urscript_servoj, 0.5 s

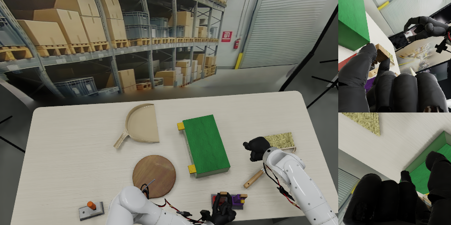R joints -83 -23 77 -106 -39 -15 31, 470 -337 215, 0 31 -95, -100 -6 -2, 42, tips 5 -109 207, 11 -163 200, -3 -123 128, 10 -123 116, 29 -121 107. L joints 28 -91 39 -100 124 -4 -59, 301 -190 160, 95 -3 -30, -3 -100 1, 22, tips 2 129 219, -3 158 202, -14 122 126, 0 125 114, 14 123 106. Camera 61 51 1369, 49 -2 -87, -7 -100 -1
servoj([-1.4402, -0.3934, 1.3356, -1.8540, -0.6811, -0.2611, 0.5495]) # right
rq_move(143) # right
set_thumb([0.005, -0.109, 0.207]) # right
set_index([0.011, -0.163, 0.200]) # right
set_middle([-0.003, -0.123, 0.128]) # right
set_ring([0.010, -0.123, 0.116]) # right
set_little([0.029, -0.121, 0.107]) # right
servoj([0.4909, -1.5834, 0.6878, -1.7472, 2.1716, -0.0665, -1.0287]) # left
rq_move(192) # left
set_thumb([0.002, 0.129, 0.219]) # left
set_index([-0.003, 0.158, 0.202]) # left
set_middle([-0.014, 0.122, 0.126]) # left
set_ring([0.000, 0.125, 0.114]) # left
set_little([0.014, 0.123, 0.106]) # left

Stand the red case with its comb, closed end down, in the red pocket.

rq_move(137) # right
servoj([0.5282, -1.6046, 0.7300, -1.6902, 2.2239, -0.0456, -1.0533]) # left
rq_move(255) # left
set_thumb([0.001, 0.129, 0.219]) # left
